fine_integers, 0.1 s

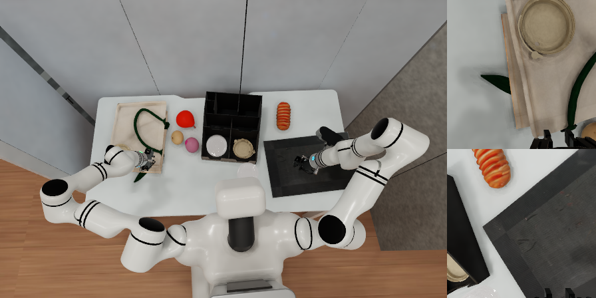R 283 -269 130, 13 22 -97, -50 -83 -26, 22. L 347 339 119, 30 -7 -95, 93 -21 30, 23. Camera -40 37 1278, 34 0 -94, -4 -100 -1
28333,-26898,13036,-27823,7673,-962,2177,34658,33948,11912,22584,18011,2821,2290

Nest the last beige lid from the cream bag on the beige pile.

28353,-26899,13046,-27827,7677,-965,2260,34570,37628,11941,22354,18149,2922,2332
